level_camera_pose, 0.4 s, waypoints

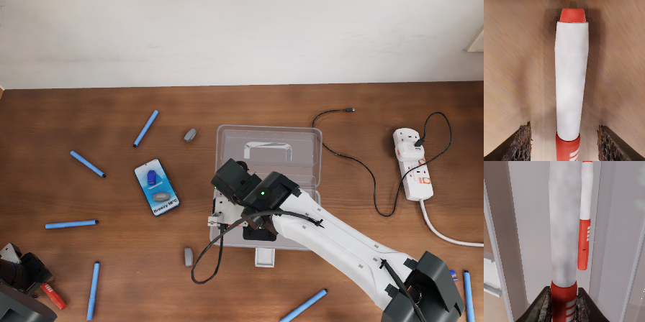R 25 747 234, 0 98 22, 6 -22 97, 14. L -489 860 107, 1 100 -1, 64 0 77, 43. Camera 878, -2 89 45, 100 2 0
R506687308500598522506478597014 L378715277501600499564500577043

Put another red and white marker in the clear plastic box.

R507706310503598518506482598000 L378715277501600499564500577044
